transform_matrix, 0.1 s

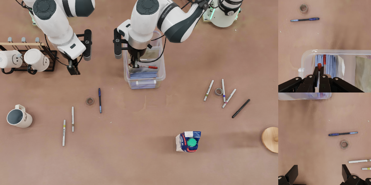R 416 -244 227, 1 0 -100, 100 4 1, 88. L 407 -3 213, 4 -18 -98, -100 -6 -3, 7. Camera 860 38 1059, -35 -1 -94, 1 100 -2
right matrix: -0.042 0.999 0.010 0.416 0.999 0.042 0.002 -0.244 0.002 0.010 -1.000 0.227; gripper: 0.088
left matrix: 0.054 -0.998 0.035 0.407 -0.982 -0.059 -0.177 -0.003 0.179 -0.025 -0.983 0.213; gripper: 0.007

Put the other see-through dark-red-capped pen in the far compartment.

left matrix: 0.051 -0.999 0.017 0.403 -0.924 -0.053 -0.379 -0.001 0.380 0.003 -0.925 0.209; gripper: 0.000
